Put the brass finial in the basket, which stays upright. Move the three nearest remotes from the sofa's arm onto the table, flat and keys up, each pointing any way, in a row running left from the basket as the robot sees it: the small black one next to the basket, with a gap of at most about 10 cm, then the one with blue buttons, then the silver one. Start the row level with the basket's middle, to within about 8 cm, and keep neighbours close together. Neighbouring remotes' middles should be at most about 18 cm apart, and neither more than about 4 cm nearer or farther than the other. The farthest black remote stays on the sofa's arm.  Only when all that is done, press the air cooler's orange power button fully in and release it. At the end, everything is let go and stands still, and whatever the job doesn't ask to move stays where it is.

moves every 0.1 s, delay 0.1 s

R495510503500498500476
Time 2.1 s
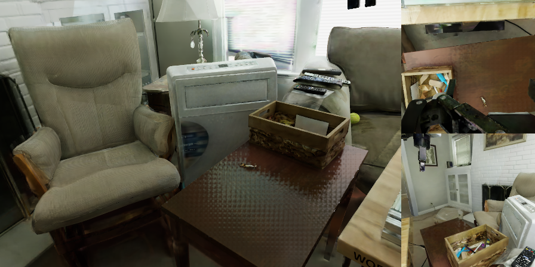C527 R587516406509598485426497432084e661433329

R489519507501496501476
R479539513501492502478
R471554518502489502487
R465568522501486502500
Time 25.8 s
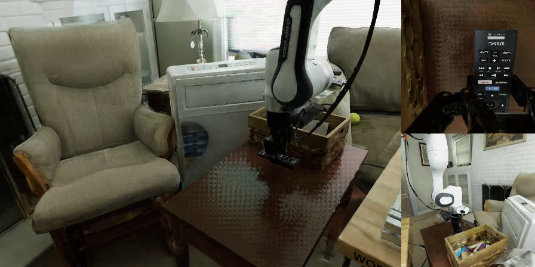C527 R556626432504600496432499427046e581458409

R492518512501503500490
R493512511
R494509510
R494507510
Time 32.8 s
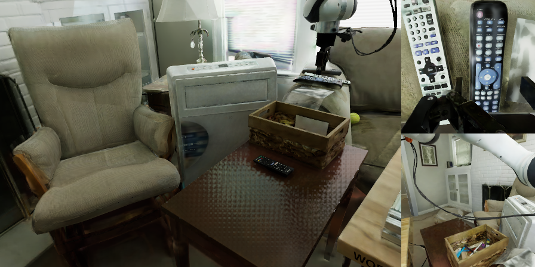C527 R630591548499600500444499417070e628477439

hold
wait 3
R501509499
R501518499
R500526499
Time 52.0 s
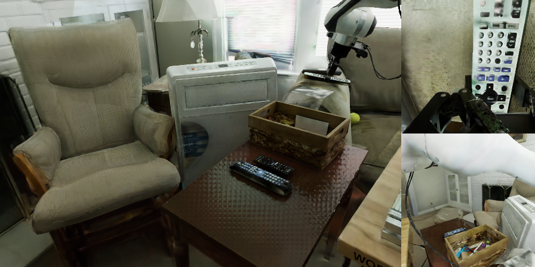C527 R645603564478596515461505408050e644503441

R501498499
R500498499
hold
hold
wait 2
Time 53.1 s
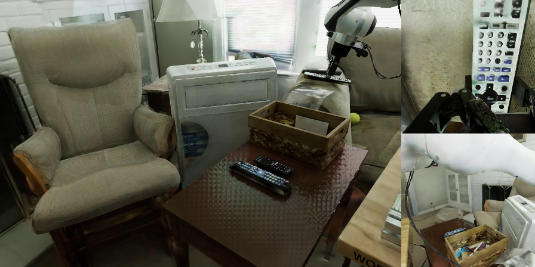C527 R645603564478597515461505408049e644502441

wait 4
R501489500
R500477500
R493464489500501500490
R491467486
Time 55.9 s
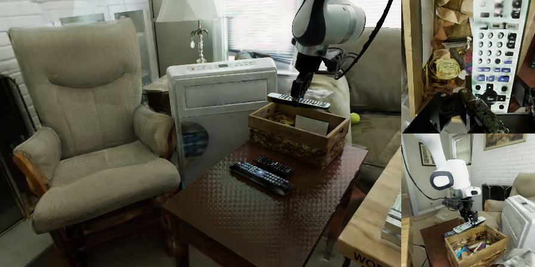C527 R576591463490599512441504419049e609434402

R433492445502506500490
R431493445502506500490
R430493445503506500490
R429498444502505500490
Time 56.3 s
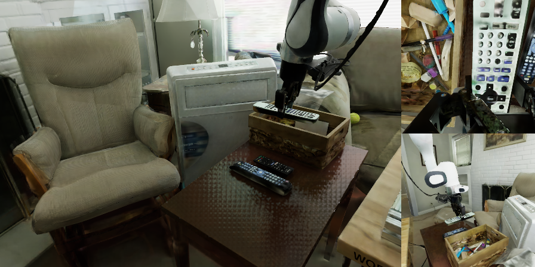C527 R559590442493599512436505423049e598432389

R429502444502505500490
R432514446501504500490
R433527450501504500490
R438547459501503499490
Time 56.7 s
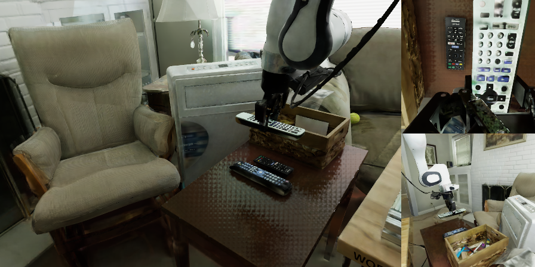C527 R543590420494599512433505426049e589432376

R440564466
R447579476
R454589484
R463586493
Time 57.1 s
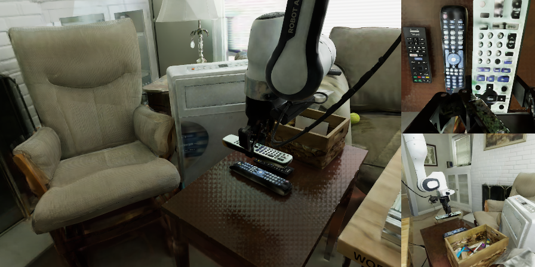C527 R532603406496599512431506428049e576442371

R470579498
R474565503
R476552504501500503490
R476540503500500503490
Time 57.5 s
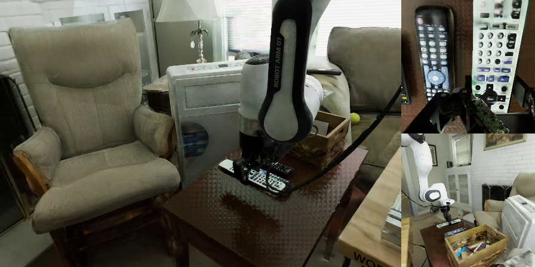C527 R529623404498599513431508428049e562458372

R477532501500500504490
R478525499500500504490
R480522498500500503490
R482519498
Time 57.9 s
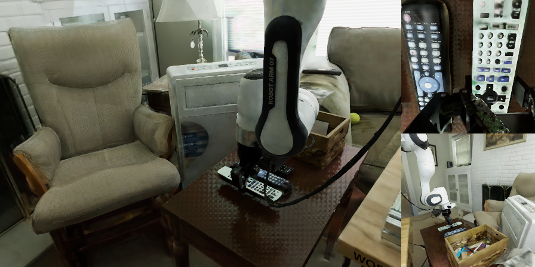C527 R528629405497599514431508428049e558464374

R482518498
R483515497499499503490
R483514497499499503490
R483513497499499503490
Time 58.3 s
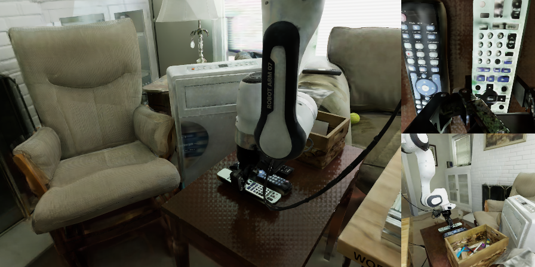C527 R527631405497599514431508428049e558466374

R483512498
R483512498
R484512498
R486511499500499502525
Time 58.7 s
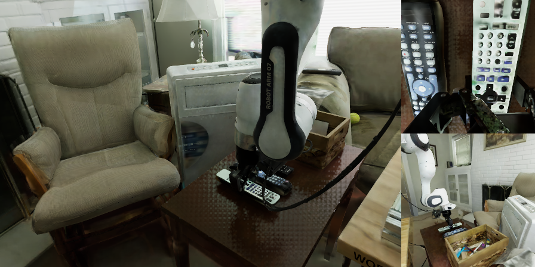C527 R526631405497599513431507428049e557467375

R491508500500499501525
R495505501501499501525
R498501501500499500519
R501499500500499500510
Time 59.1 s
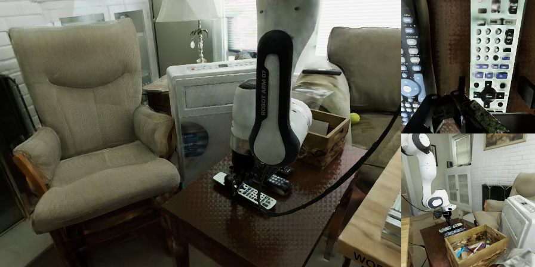C527 R523634405495599513431506428068e556470376

R502498500
R502498500
R502498499
R502498499
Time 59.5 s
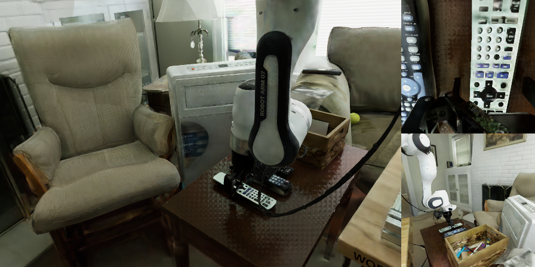C527 R523634405495599513431506428074e556470376

R501498499
R502498499
R502498499
R502498499
R501498499
R501498500
R500497500
R500497500
R500497500
R500498500
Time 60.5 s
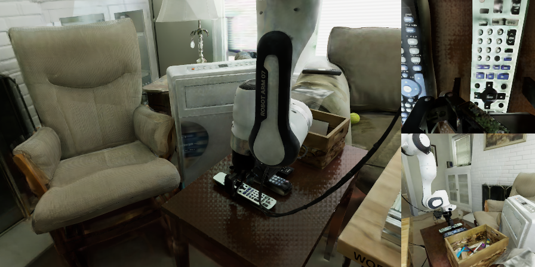C527 R523634405495599513431506428074e556470376

hold
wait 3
R500490500501500500500
R500479500502500501500
R500456502503499502500
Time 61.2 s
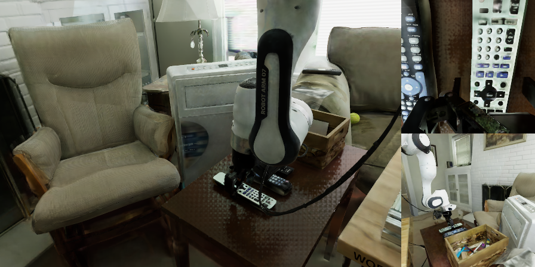C527 R523633405494599513431506428074e557468375

R500437504505498503500
R499422514507498504500
R499414521507497504500
R498418534507497504460
